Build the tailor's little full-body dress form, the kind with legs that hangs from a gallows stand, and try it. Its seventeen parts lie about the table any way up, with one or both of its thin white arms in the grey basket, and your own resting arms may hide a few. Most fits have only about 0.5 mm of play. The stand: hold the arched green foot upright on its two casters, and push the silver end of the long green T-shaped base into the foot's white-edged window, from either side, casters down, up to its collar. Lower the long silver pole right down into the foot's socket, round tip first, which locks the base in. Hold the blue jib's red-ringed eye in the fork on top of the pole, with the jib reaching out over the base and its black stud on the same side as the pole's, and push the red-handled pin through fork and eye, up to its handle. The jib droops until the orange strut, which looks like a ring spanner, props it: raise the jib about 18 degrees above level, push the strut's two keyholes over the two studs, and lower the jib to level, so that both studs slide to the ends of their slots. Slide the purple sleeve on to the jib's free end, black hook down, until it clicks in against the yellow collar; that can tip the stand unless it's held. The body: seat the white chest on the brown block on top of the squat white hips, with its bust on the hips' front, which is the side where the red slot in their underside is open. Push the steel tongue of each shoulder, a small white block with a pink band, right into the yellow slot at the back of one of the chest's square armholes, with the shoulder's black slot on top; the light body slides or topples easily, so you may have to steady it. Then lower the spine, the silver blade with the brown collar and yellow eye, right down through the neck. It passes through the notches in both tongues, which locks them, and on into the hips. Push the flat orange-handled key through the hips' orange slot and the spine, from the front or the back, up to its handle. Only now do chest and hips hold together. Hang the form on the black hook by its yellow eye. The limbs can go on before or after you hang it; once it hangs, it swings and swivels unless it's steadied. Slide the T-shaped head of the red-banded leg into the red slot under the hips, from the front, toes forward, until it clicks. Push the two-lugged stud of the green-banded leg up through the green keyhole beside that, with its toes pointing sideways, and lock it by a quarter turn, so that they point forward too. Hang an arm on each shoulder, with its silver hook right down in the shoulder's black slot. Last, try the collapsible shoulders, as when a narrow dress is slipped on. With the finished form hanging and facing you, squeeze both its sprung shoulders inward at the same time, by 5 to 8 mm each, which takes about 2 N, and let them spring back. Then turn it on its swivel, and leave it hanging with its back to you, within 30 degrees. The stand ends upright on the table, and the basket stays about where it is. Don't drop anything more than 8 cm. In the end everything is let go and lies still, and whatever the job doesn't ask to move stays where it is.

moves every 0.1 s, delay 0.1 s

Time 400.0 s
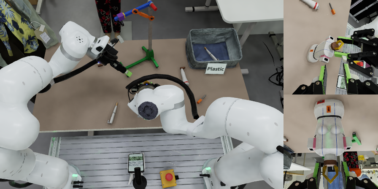C564 R506733381500572569400500500043e598639277 L487721386575561473529433431035e402642298

R501481481
R502483481
R501488486499500500486
R501490490499500500486
